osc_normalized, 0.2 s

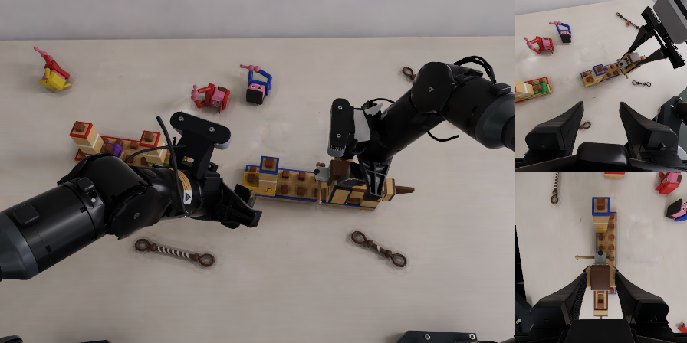R 304 -146 127, 4 34 -94, 99 -14 0, 47. L 235 43 186, 38 -43 -82, -53 -83 19, 61. Camera -4 8 698, 47 -1 -88, -2 -100 0

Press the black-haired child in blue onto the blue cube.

[-0.005, -0.019, 0.103, 0.007, 0.010, -0.008, 0.04, 0.042, -0.015, 0.018, 0.000, -0.007, 0.022, -0.24]
